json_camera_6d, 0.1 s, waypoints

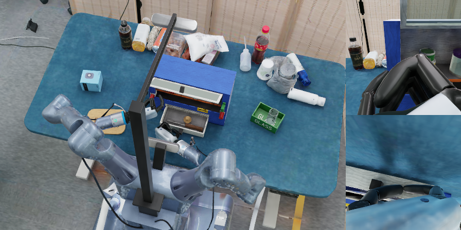R -4 63 1990, 30 -37 88, -95 -8 29, 0, tips 1 97 105, -13 105 139, -20 78 90, -37 80 83, -54 81 72. L -83 -85 1888, 29 -79 54, 96 26 -14, 48, tips 1 91 129, 19 129 152, 19 79 82, 36 83 73, 54 83 67. Camera 1787, 0 -49 -87
{"right": {"position": [-0.004, 0.063, 1.990], "rotation": [0.034, 0.927, 0.373, -0.953, -0.083, 0.290], "gripper": 0.000, "thumb": [0.001, 0.097, 0.105], "index": [-0.013, 0.105, 0.139], "middle": [-0.020, 0.078, 0.090], "ring": [-0.037, 0.080, 0.083], "little": [-0.054, 0.081, 0.072]}, "left": {"position": [-0.083, -0.085, 1.888], "rotation": [0.027, -0.563, -0.826, 0.955, 0.258, -0.144], "gripper": 0.048, "thumb": [0.001, 0.091, 0.129], "index": [0.019, 0.129, 0.152], "middle": [0.019, 0.079, 0.082], "ring": [0.036, 0.083, 0.073], "little": [0.054, 0.083, 0.067]}}

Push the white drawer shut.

{"right": {"position": [0.001, 0.048, 1.998], "rotation": [0.031, 0.927, 0.374, -0.953, -0.085, 0.290], "gripper": 0.000, "thumb": [0.001, 0.097, 0.105], "index": [-0.013, 0.105, 0.139], "middle": [-0.020, 0.078, 0.090], "ring": [-0.037, 0.080, 0.083], "little": [-0.054, 0.081, 0.072]}, "left": {"position": [-0.083, -0.085, 1.888], "rotation": [0.025, -0.565, -0.825, 0.955, 0.256, -0.147], "gripper": 0.055, "thumb": [0.001, 0.091, 0.128], "index": [0.019, 0.128, 0.152], "middle": [0.019, 0.079, 0.082], "ring": [0.036, 0.083, 0.073], "little": [0.054, 0.083, 0.067]}}
